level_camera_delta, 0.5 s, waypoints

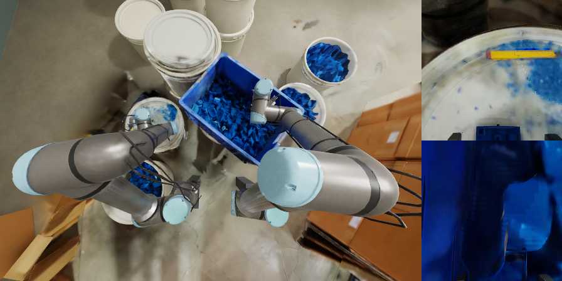R 310 781 355, 25 95 16, -57 28 -77, 63. L -519 880 219, -47 88 -2, -6 0 100, 75. Camera 1308, -1 99 13, 100 1 0

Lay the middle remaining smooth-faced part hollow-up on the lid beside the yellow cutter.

R500504499500500500501 L500500500500500500501
